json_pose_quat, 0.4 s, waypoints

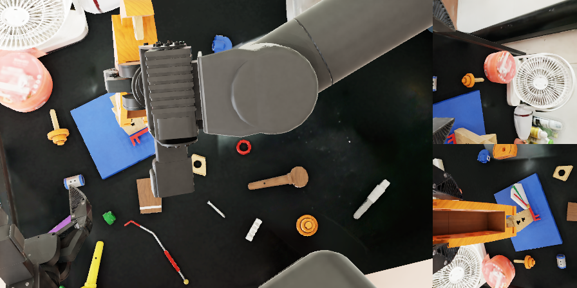R 443 2 253, 46 7 -88, 28 94 22, 54. L 375 221 161, 81 -13 -57, -17 -99 -1, 108. Camera 190 1 928, 16 -8 -98, -46 -89 0
{"right": {"position": [0.443, 0.002, 0.253], "rotation": [0.228, 0.164, 0.957, 0.075], "gripper": 0.054}, "left": {"position": [0.375, 0.221, 0.161], "rotation": [0.035, 0.883, -0.077, 0.463], "gripper": 0.108}}

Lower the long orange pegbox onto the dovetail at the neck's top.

{"right": {"position": [0.458, 0.028, 0.263], "rotation": [0.248, 0.070, 0.966, 0.032], "gripper": 0.013}}
